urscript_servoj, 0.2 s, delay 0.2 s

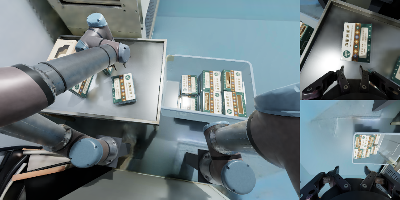R joints 15 -99 107 -108 -62 -70, 371 -684 333, 50 -3 -87, 3 100 -1, 88. L joints 78 -78 112 -121 -95 -35, 518 305 107, -5 -7 -100, -39 92 -4, 56. Camera 73 8 766, 34 10 -94, 13 -99 -6
servoj([0.2643, -1.7228, 1.8588, -1.8784, -1.0843, -1.2276]) # right
rq_move(0) # right
servoj([1.3572, -1.3541, 1.9467, -2.1179, -1.6517, -0.6029]) # left
rq_move(92) # left

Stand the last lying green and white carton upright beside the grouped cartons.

servoj([1.3272, -1.3505, 1.9397, -2.0930, -1.6055, -0.5474]) # left
rq_move(93) # left
